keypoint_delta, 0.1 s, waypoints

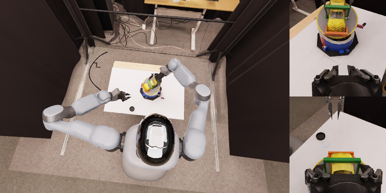R 71 1218 525, -59 77 -24, -41 -4 91, 88. L -119 1239 414, 57 77 28, 44 0 -90, 23. Camera 1400, 1 95 31, 100 -1 0

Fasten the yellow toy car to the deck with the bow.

R499501506494497512510504484 L500500501501500494498499503
